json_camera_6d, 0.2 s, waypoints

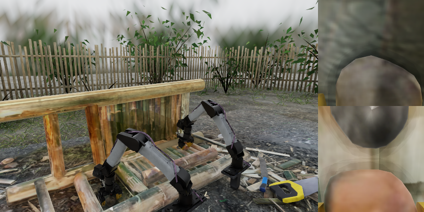R 211 332 1463, -7 93 35, 82 -15 55, 63. L -280 546 1057, -7 93 35, 83 -15 54, 73. Camera 781, 0 -97 -22
{"right": {"position": [0.211, 0.332, 1.463], "rotation": [-0.567, -0.330, 0.755, 0.821, -0.145, 0.552], "gripper": 0.063}, "left": {"position": [-0.280, 0.546, 1.057], "rotation": [-0.560, -0.330, 0.760, 0.826, -0.147, 0.545], "gripper": 0.073}}

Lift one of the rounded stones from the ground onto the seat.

{"right": {"position": [0.212, 0.344, 1.468], "rotation": [-0.565, -0.339, 0.753, 0.821, -0.139, 0.554], "gripper": 0.057}, "left": {"position": [-0.278, 0.556, 1.056], "rotation": [-0.560, -0.322, 0.764, 0.826, -0.141, 0.546], "gripper": 0.064}}
